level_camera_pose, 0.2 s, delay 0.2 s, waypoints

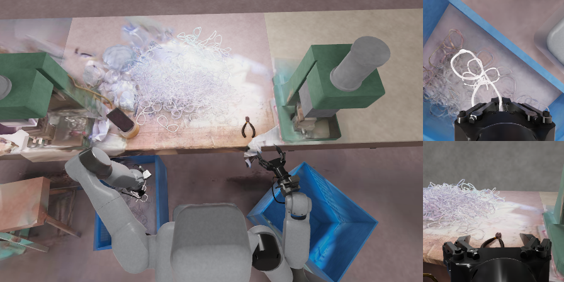R 260 1010 346, -32 25 91, 95 2 32, 88. L -443 1396 177, -17 98 -12, 70 4 -71, 5. Camera 1154, 0 94 35, 100 0 0
R565753336468525591595502532088 L389849294483598488570504429005

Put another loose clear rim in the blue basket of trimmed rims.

L384864294487599492570504429000
